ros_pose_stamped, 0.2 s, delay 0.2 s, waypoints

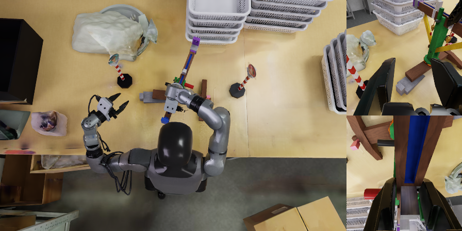R 306 24 241, 34 -7 -94, 25 97 2, 24. L 235 244 275, 75 -61 -25, -63 -78 0, 41. Camera -48 9 1340, 21 2 -98, 10 -100 0
right_pose: {position: {x: 0.3055, y: 0.0242, z: 0.2414}, orientation: {x: 0.124, y: 0.976, z: -0.015, w: 0.177}}
right_gripper: {position: 0.0244}
left_pose: {position: {x: 0.2346, y: 0.2439, z: 0.2748}, orientation: {x: 0.746, y: -0.262, z: 0.577, w: 0.206}}
left_gripper: {position: 0.0415}

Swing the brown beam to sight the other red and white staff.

right_pose: {position: {x: 0.3028, y: 0.0161, z: 0.2414}, orientation: {x: 0.010, y: 0.984, z: 0.008, w: 0.176}}
right_gripper: {position: 0.0221}
left_pose: {position: {x: 0.2345, y: 0.2439, z: 0.2743}, orientation: {x: 0.747, y: -0.256, z: 0.578, w: 0.206}}
left_gripper: {position: 0.0416}
